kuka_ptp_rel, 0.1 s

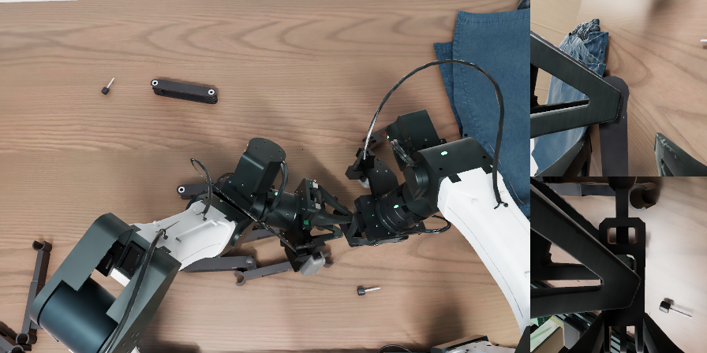R joints 15 85 59 -66 -28 0, 208 -113 123, -15 45 -88, 19 -86 -47, 21. L joints -38 104 45 18 56 101, 232 -91 107, -14 -92 -37, -37 40 -84, 40. Camera 30 19 907, 34 1 -94, -2 -100 -2

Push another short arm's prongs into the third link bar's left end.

R: GRIP(9.4)
L: PTP_REL {A1 -0.03, A2 -0.01, A3 -0.13, A4 0.32, A5 -0.09, A6 -0.32}
L: GRIP(25.1)
